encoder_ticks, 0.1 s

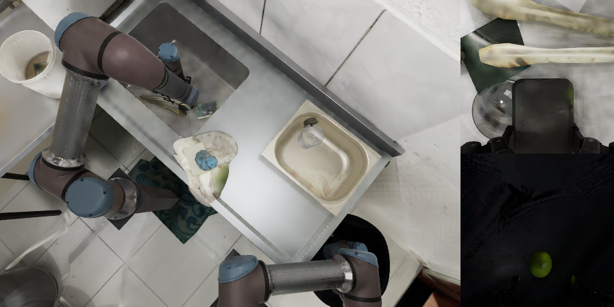R joints 42 16 63 -151 -93 -84, 421 -581 273, -24 19 -95, -56 77 30, 63. L joints 102 -30 105 -163 -87 -18, 523 552 625, -3 5 -100, -51 86 6, 65. Camera 264 -24 1893, 13 12 -98, 66 -75 0
2528,2229,2764,331,988,1094,63,3206,1706,3242,188,1060,1839,65

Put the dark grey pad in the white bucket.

2528,2167,2840,317,988,1094,63,3206,1664,3260,212,1060,1839,24
